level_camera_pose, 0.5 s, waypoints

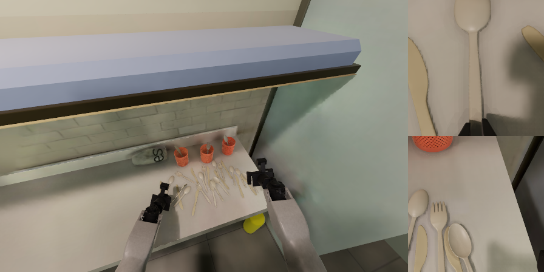R 286 696 431, -4 59 80, 99 -7 10, 90. L -223 836 362, 4 69 73, 97 15 -19, 7. Base. Camera 849, 0 70 72, 100 0 0
R571674358496559580599493510090 L444709340504569573597515481007 B500500500

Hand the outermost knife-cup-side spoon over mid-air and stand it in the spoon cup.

R568672358493558581599496512078 L446705340505568573597514480003
